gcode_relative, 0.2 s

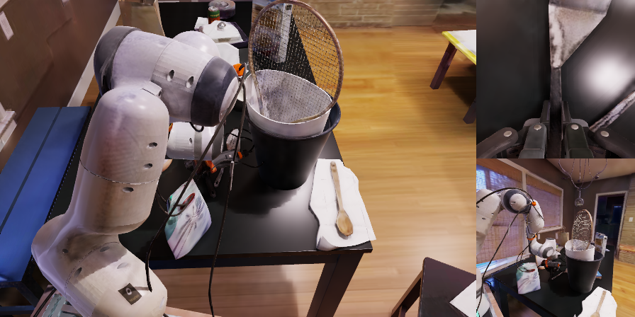R 545 -14 19, 11 7 -99, 57 -82 1, 13. Camera -227 -269 903, 69 13 -71, 19 -98 0

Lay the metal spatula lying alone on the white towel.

G91 G1 X0.0 Y0.0 Z0.0 A0.0 B0.0 C0.0 S0.1
